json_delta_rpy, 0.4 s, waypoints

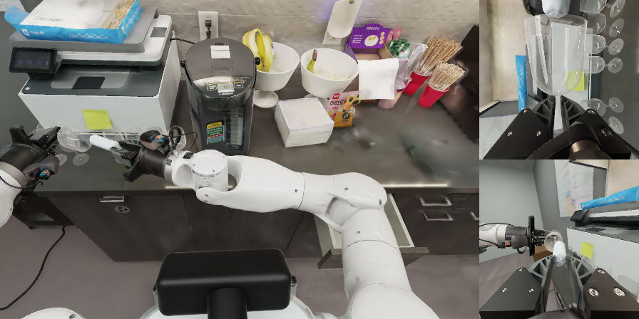R 435 262 249, 43 90 -10, 89 -44 -11, 13. L 496 433 237, 96 -16 -22, -22 0 -98, 7. Camera -5 1 756, 61 -6 -79, -5 -100 4

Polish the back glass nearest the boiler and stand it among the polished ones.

{"right": {"position": {"x": 0.3, "y": 0.3, "z": 0.4}, "rotation": {"roll": 2.2, "pitch": 4.1, "yaw": -0.5}, "grip": 0.00}, "left": {"position": {"x": -27.4, "y": -11.5, "z": 7.1}, "rotation": {"roll": 0.0, "pitch": -0.1, "yaw": 0.3}, "grip": 0.00}}
